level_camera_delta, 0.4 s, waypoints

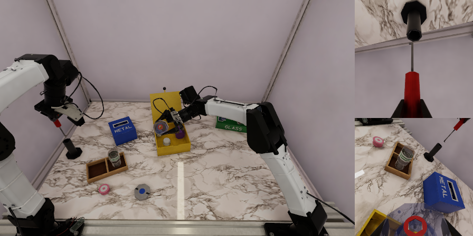R -62 504 528, -88 39 -27, -45 -51 73, 61. L -461 421 487, -46 88 11, -21 1 -98, 18. Camera 643, 1 65 76, 100 -2 0

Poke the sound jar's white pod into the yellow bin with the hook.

R500500500500500500459 L496555504503498502482
